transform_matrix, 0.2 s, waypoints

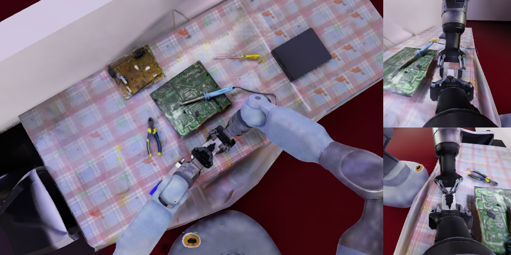R 480 -244 16, -9 52 -85, 99 17 0, 59. L 485 -256 26, 20 -72 -66, -97 -26 -1, 0. Camera 481 -135 1089, 10 -7 -99, -52 -86 1
right matrix: -0.144 0.985 -0.090 0.480 0.837 0.170 0.520 -0.244 0.528 0.000 -0.849 0.016; gripper: 0.059
left matrix: 0.166 -0.966 0.200 0.485 -0.643 -0.260 -0.721 -0.256 0.748 -0.009 -0.664 0.026; gripper: 0.000

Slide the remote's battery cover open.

right matrix: -0.145 0.985 -0.091 0.480 0.837 0.171 0.519 -0.244 0.527 -0.001 -0.850 0.016; gripper: 0.018
left matrix: 0.177 -0.965 0.194 0.483 -0.649 -0.262 -0.714 -0.244 0.740 0.000 -0.673 0.048
